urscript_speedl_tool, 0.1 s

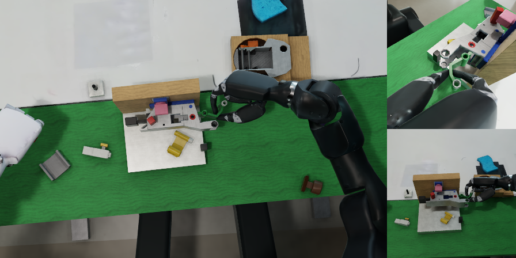R 47 1126 175, -61 63 -48, -70 -16 69, 3, tips 7 102 169, 9 127 182, -6 94 121, -25 98 124, -43 98 120. L -322 1094 126, -6 100 2, 54 1 84, 12, tips 4 120 162, 5 158 166, 14 113 108, 34 116 106, 51 119 104. Camera 1218, 0 99 13, 100 0 0

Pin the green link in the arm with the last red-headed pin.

speedl(in_tool([0.009, -0.005, 0.009, 0.01, -0.04, -0.03]), a=5) # right
rq_move(255) # right
set_thumb([0.000, 0.000, 0.000]) # right
set_index([0.000, 0.000, 0.000]) # right
set_middle([0.000, 0.000, 0.000]) # right
set_ring([0.000, 0.000, 0.000]) # right
set_little([0.000, 0.000, 0.000]) # right
speedl(in_tool([0.000, 0.000, 0.000, 0.00, 0.00, 0.00]), a=5) # left
rq_move(255) # left
set_thumb([0.000, 0.000, 0.000]) # left
set_index([0.000, 0.000, 0.000]) # left
set_middle([0.000, 0.000, 0.000]) # left
set_ring([0.000, 0.000, 0.000]) # left
set_little([0.000, 0.000, 0.000]) # left
